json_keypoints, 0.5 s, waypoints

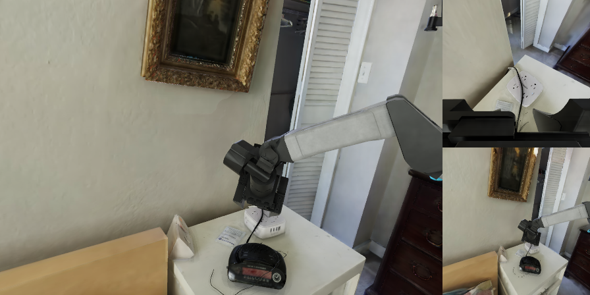R 569 -117 100, 22 -69 -69, -97 -20 -11, 73. Camera 370 513 506, 42 -84 -33, -88 -47 6
{"arm": {"points": [542.5, -33.9, 182.3, 614.0, -108.0, 105.0, 523.1, -126.5, 95.0]}}

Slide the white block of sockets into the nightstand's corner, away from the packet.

{"arm": {"points": [537.5, -39.8, 163.9, 604.7, -115.7, 84.5, 513.1, -131.9, 77.3]}}
